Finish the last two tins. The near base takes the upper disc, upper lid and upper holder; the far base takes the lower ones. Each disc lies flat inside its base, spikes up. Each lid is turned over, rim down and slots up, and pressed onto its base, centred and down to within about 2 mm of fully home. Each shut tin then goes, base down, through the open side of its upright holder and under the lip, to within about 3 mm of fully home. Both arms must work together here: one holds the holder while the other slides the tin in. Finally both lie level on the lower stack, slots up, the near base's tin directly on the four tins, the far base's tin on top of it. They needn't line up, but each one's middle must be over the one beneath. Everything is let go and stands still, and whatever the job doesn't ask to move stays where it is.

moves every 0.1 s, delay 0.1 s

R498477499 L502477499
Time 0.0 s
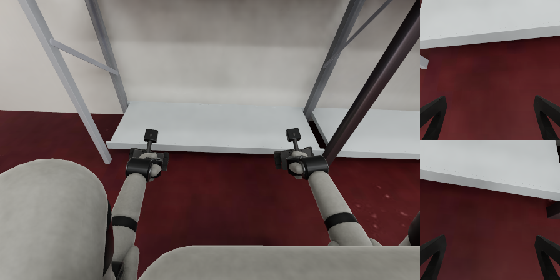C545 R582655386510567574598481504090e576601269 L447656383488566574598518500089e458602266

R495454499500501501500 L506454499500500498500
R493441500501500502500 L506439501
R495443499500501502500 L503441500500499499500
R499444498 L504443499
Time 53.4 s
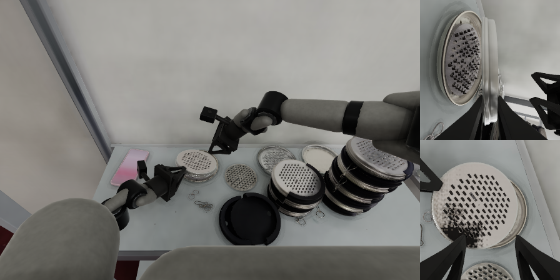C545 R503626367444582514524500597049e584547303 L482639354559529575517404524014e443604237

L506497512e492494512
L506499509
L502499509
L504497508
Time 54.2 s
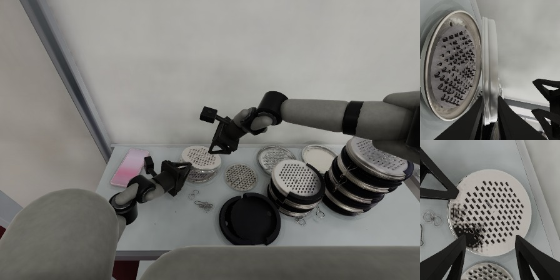C545 R503626367444582514524500597049e584547303 L485640358558528576517404523014e440602243

L498499501
hold
L499498501
L499498501
L499498501
L500498501
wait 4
L498500501
L497501501
L496502500
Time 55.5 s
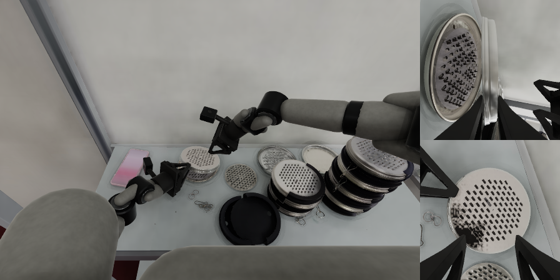C545 R503626367444582514524500597049e584547303 L484640358558528576516404523014e439602243

L497502500
L497501498e492494501
L497500497e490493500
L498500497
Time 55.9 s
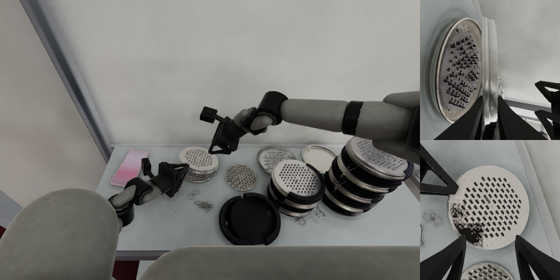C545 R503626367444582514524500597049e584547303 L483641358558528577517404522014e438601243

L500501498
L501501499
hold
hold
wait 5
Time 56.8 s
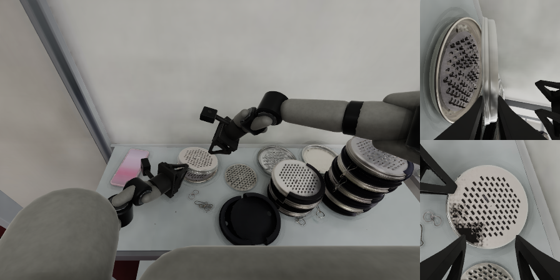C545 R503626367444582514524500597049e584547303 L483641358558528577517404522014e437600243

L499499499
hold
L498499498
L498498498
L499498498
L498499499e495496500
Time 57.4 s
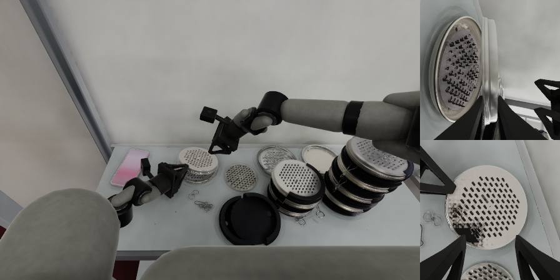C545 R503626367444582514524500597049e584547303 L483641357558528576517404522014e436600242

L498499499e495496500
hold
hold
hold
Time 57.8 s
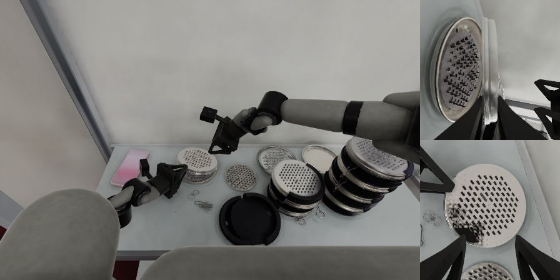C545 R503626367444582514524500597049e584547303 L482641357558528577517404522014e435599242

hold
L500499499
L500499498500500500514
L499499498500500500513
L499500497500500499525
L498501497500500499516e493494500
L498503497500500499508e493494500
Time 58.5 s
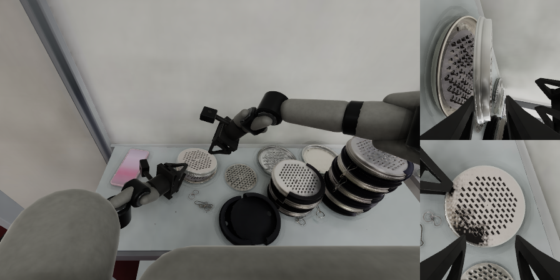C545 R503626367444582514524500597049e584547303 L482641356558528576517404522035e435599242

L498505498
L498505500
L498505499
L499505499
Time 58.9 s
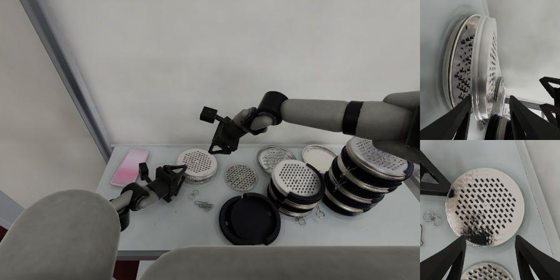C545 R503626367444582514524500597049e584547303 L481643355558528576516404523039e434598242

L499505499
L497503496
L496500495
L495500493
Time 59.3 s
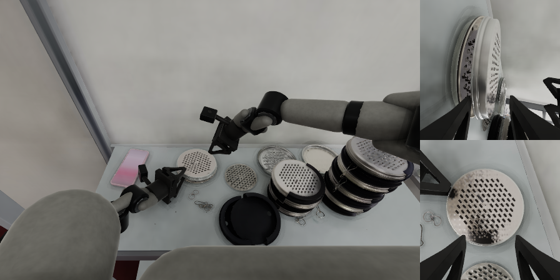C545 R503626367444582514524500597049e584547303 L480645354558528577516404523039e433598241

L495499493
L495499493
L495498493
L498498494
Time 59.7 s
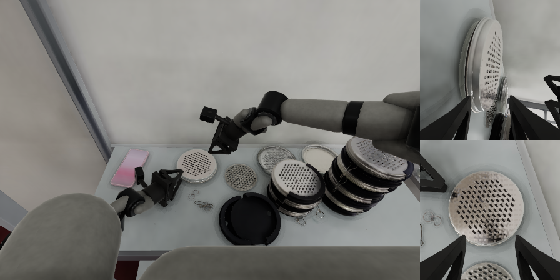C545 R503626367444582514524500597049e584547303 L478645352558528577517404522039e432597239

L500499497
L501498498
L500498499
L500498499
L500498499
hold
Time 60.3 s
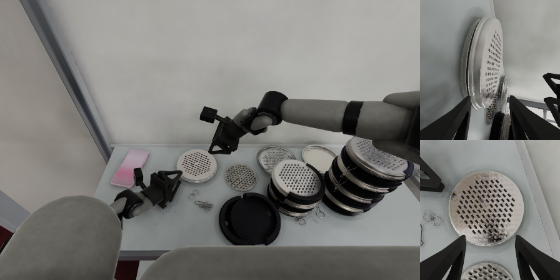C545 R503626367444582514524500597049e583547303 L478645351558528577517404522039e432596238

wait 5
R494508500499496494500 L491496489
R489516500499492488500 L481494478500499501500
R484519499498489486500 L475500472497498502500
R480516499498489486500 L476507470495497502500
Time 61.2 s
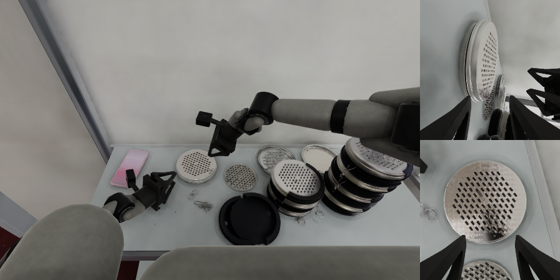C545 R501631367452587510519499598049e577547305 L472642346557527577517404522039e429594233

R483517501499489485500 L473509473495496502500e501494472
R484518500499489486500 L473509474495496502500e506498472
R484518500499489486500 L474510473494496502500
R484518500498490485500 L475510473494496502500
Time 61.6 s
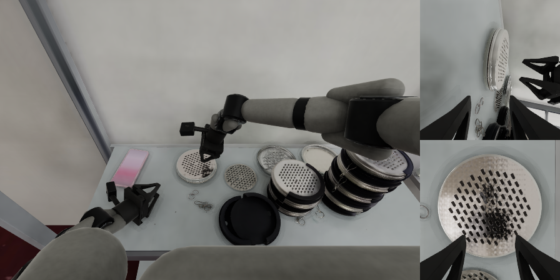C545 R496639368469595503504498600049e560548309 L461644336552533579518405527039e428591222

R482519499498490486500 L474510473494496502500
R480520496498489486500 L473510473494496503500e520506476
R485516494498492492500 L473509474495496503500e526510477
R489510493498496498500 L471510476495494502500
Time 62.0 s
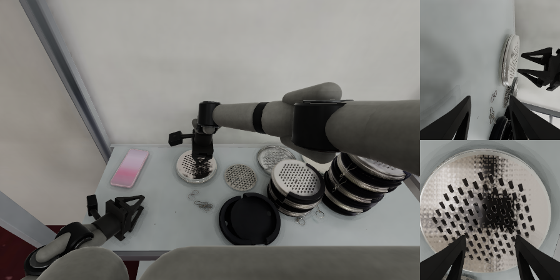C545 R491647369489599499492500600049e542550308 L450645327548538579519408533039e432590214

R497508497 L481510483496496502500
R504509500 L494506493e517510497
R501506498 L500502498e516512500
R500505496 L497501502
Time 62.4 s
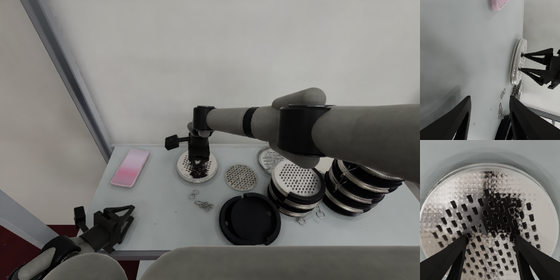C545 R490649369490599499489500599049e537551307 L446648320545541579518409537039e438593209

R508492490498500499500 L495500503
R515480484496500498500e533486506 L496501502
R520474490498501497500 L497502501e513510503
R529479493498501495500 Le517512503
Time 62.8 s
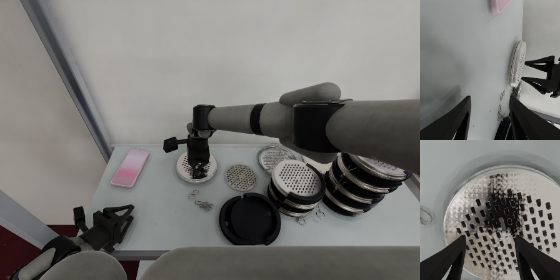C545 R491645364490599495488504599049e544549308 L445648321544542579519409537039e440595209

R532489482496501494500 L499498501
R533493477495501493500 L500499499
R524494487497500495500
R523493488497500496495 Le515510504
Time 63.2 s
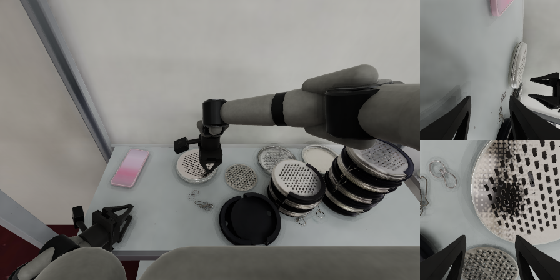C545 R502641357498600491490509599049e554543309 L444648321544542580519409537039e443597210

R526492481495500495495 Le517511504
R532492476494501494500
R524493487497501496500
R523493487497500496500
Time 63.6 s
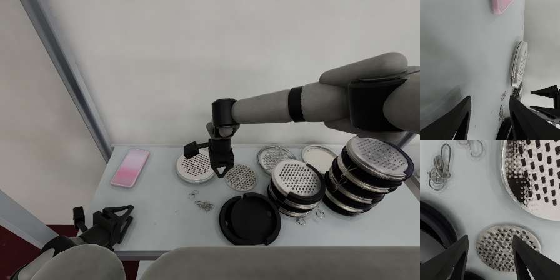C545 R511639351503599486491515598044e560538309 L445648321544542580519409537039e446599210

R526493480495500495500
R528492476494500494500 Le512507505
R524493486497501495500 Le512507505
R519494489498501496500e513494497
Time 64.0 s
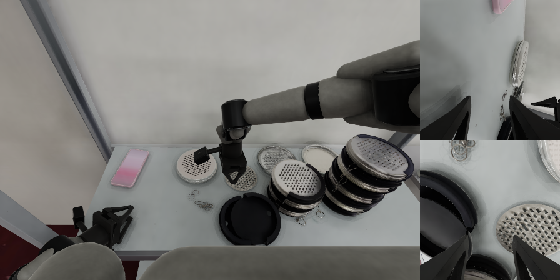C545 R520637344509598480491520598044e565534308 L445648321544542579520409537039e448600211

R516494488497500497500
R516496488497500497500
R514495492498500497500
R512496492498500497500 Le509505504
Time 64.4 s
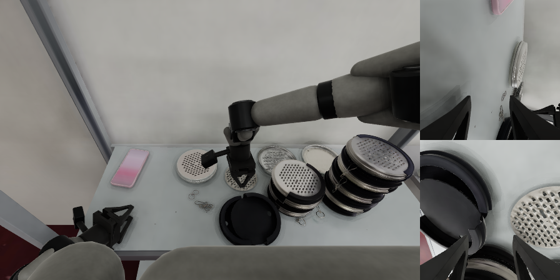C545 R526635339513597477492524597044e569532306 L445648321544542579519409537039e449601211

R509496493 Le509505505
R508497494
R508497494498501498500
R509497494
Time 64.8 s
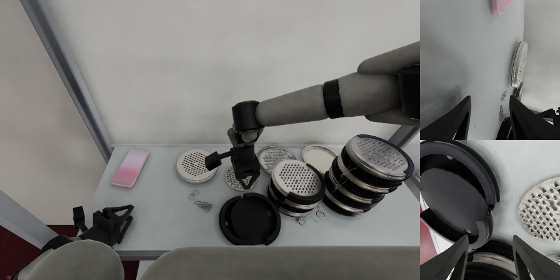C545 R529634337515596476493525597044e571531306 L445648321544542580519409537039e451602212

R508497493
R506498495
R504498498
R502498499 Le505502503
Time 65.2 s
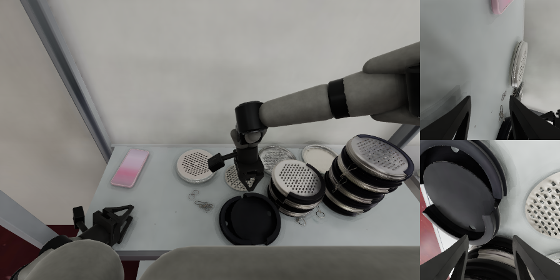C545 R531634336515596475494526596044e572530305 L445648321544542579519409537039e452602212

R502498499 Le504502503
R502499498
R502499498
R501499499
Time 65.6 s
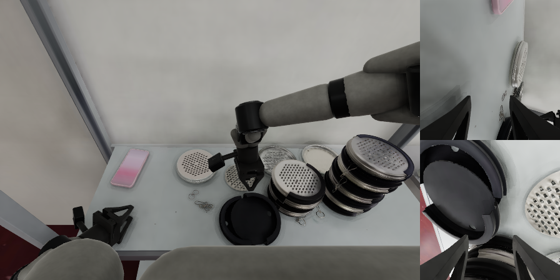C545 R531634336516596475494526596044e572530305 L445648321544542579519409537039e453603213

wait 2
R505508499499501499500
R509516497
R510519497499502499500
R507517497
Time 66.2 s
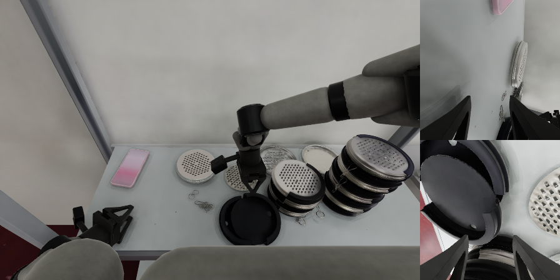C545 R534637334517595473496528596044e572531305 L445648321544542579519409537039e453603213

R504513500
R502511500
R502511500
R501507501
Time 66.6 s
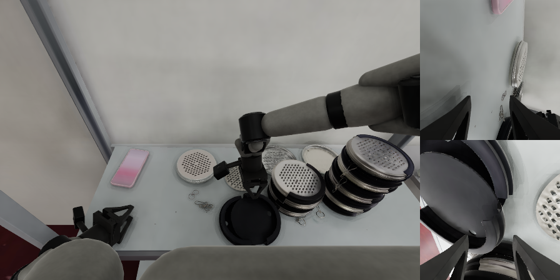C545 R535641333517595472497528596044e573534305 L445648321544542579519409537039e453603213

R501507501
R501508501
R501510499
R500509499
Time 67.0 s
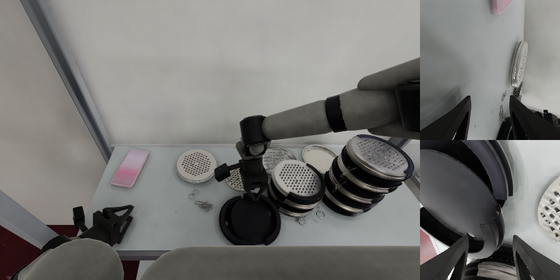C545 R536643333517595472497528596044e573536305 L445648321544542579519409537039e453603213

R499506500
R499503502
R499502503500499501460
R499502502500500501460
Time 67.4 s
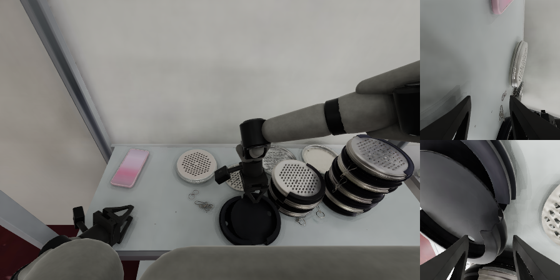C545 R536645333516595472497528596037e573537305 L445648321544542579519409537039e453603213

R500501500500500500471
R499500499500500500479
R499500500500500500480
R499500500500500500480
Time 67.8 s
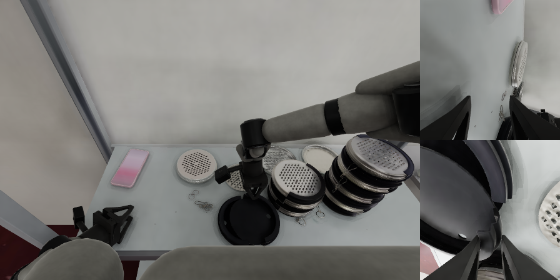C545 R536645333516595473497528596022e573537305 L445648321544542579519409537039e453603213

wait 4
R499496500504500501490
R499492501509500501490
R497490505508500501490
R497489511505501500490
R494479511502501500490
